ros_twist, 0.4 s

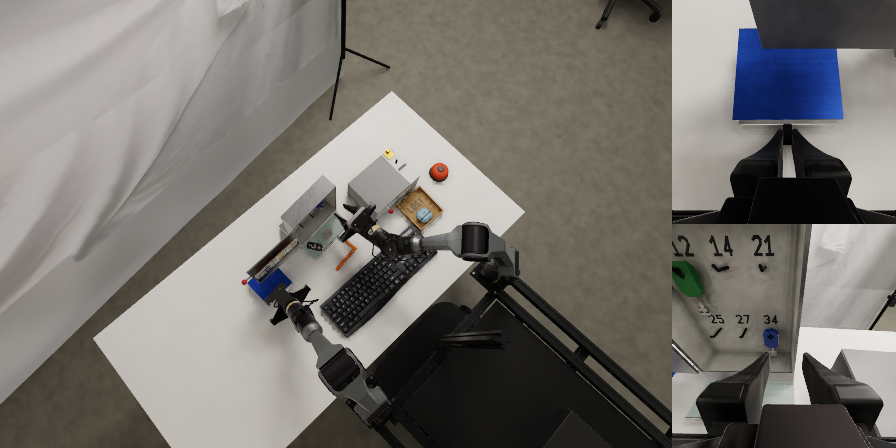R 491 -43 138, 93 8 -35, 8 -100 -1, 37. L 422 287 23, 47 2 -88, 3 -100 -1, 10. Camera 189 252 1434, 21 -19 -96, -68 -73 -1

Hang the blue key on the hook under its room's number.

right_twist: {linear: {x: 0.026, y: 0.045, z: -0.049}, angular: {x: -0.04, y: -0.04, z: -0.09}}
right_gripper: {position: 0.037}
left_twist: {linear: {x: 0.000, y: 0.000, z: 0.000}, angular: {x: 0.00, y: 0.00, z: 0.00}}
left_gripper: {position: 0.005}
